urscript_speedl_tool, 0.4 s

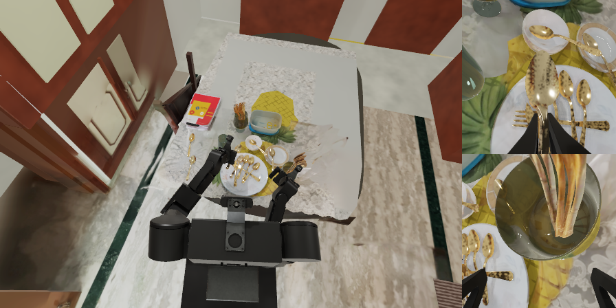R 271 1129 496, 5 80 60, 76 36 -55, 99. L 29 1130 630, 48 73 48, 85 -25 -47, 9. Camera 1248, 1 87 49, 100 -1 0

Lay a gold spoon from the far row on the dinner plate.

speedl(in_tool([0.000, 0.000, 0.000, 0.00, 0.00, 0.00]), a=5) # right
rq_move(2) # right
speedl(in_tool([-0.063, 0.093, 0.045, -0.12, -0.20, 0.06]), a=5) # left
rq_move(255) # left
